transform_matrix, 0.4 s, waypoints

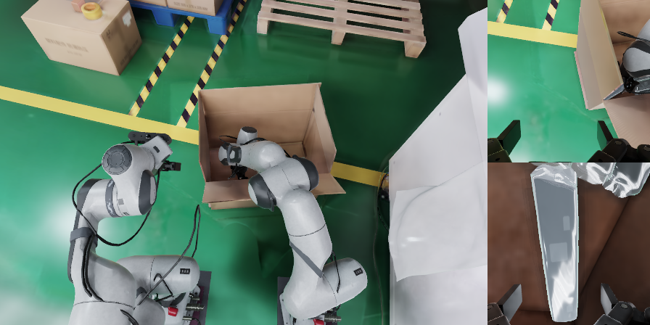R 531 57 110, -31 14 -94, -85 -48 21, 88. L 348 297 581, 46 0 -89, -1 -100 0, 88. Camera -130 -9 1464, 50 3 -86, 7 -100 1
right matrix: 0.428 -0.850 -0.308 0.531 -0.864 -0.485 0.136 0.057 -0.265 0.208 -0.942 0.110; gripper: 0.088
left matrix: 0.887 -0.007 0.461 0.348 -0.006 -1.000 -0.002 0.297 0.461 -0.001 -0.887 0.581; gripper: 0.088

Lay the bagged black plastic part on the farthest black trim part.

right matrix: 0.471 -0.825 -0.311 0.519 -0.827 -0.536 0.169 0.070 -0.306 0.178 -0.935 0.038
